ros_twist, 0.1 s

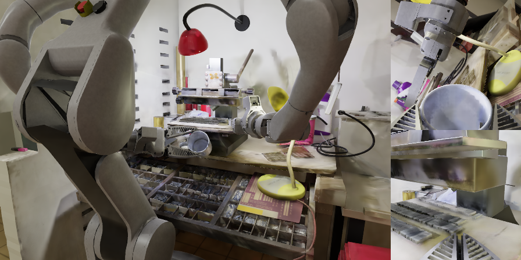R 359 -154 135, 76 63 -14, 64 -77 0, 4. L 180 -73 84, 63 -77 -9, -46 -27 -84, 83. Camera -619 -460 320, 88 43 -21, 43 -90 -1

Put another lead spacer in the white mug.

right_twist: {linear: {x: -0.071, y: -0.027, z: 0.034}, angular: {x: -0.08, y: 0.09, z: -0.16}}
right_gripper: {position: 0.000}
left_twist: {linear: {x: 0.000, y: 0.000, z: 0.000}, angular: {x: 0.00, y: 0.00, z: 0.00}}
left_gripper: {position: 0.043}
